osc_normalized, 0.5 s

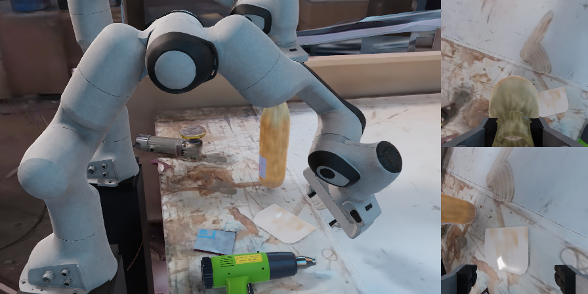R 587 -151 122, -25 52 -82, 51 -65 -56, 77. L 502 125 325, 1 1 -100, 45 -90 0, 27. Camera 283 -1026 781, 4 88 -48, 100 -5 0

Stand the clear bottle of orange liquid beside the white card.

[0.000, 0.000, 0.000, 0.000, 0.000, 0.000, -1.00, 0.003, 0.001, -0.048, 0.000, 0.000, 0.000, 1.00]
